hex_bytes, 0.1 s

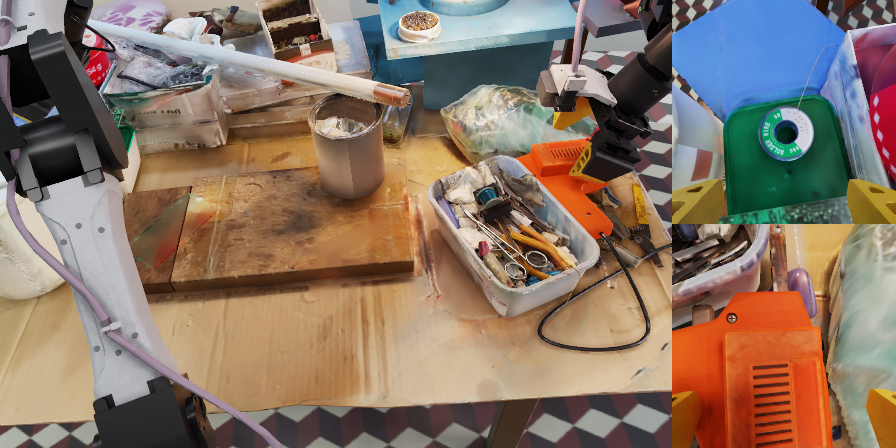R 254 490 520, -51 86 7, 3 -6 100, 85. L -476 393 614, -66 75 7, 11 1 99, 61. Camera 573, -9 76 64, 99 12 0

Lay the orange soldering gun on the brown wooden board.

8048067FA7F18017F716E80080080080080080059F
